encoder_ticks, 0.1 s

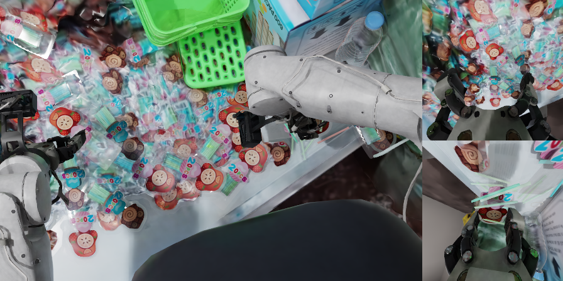R joints -17 -62 -14 -72 -24 -28 87, 363 -256 77, -20 -39 -90, 98 -16 -15, 58. L joints 82 -78 -84 -106 76 -1 -70, 454 246 166, 55 -9 -83, -15 -99 0, 120. Camera 181 8 1123, 19 -5 -98, -27 -96 0
1855,1346,1891,1228,1772,1726,3037,58,2978,1163,1088,846,2910,2042,1251,120

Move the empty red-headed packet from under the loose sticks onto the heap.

1918,1308,1794,1251,1835,1746,3046,54,2978,1163,1088,846,2910,2042,1251,120
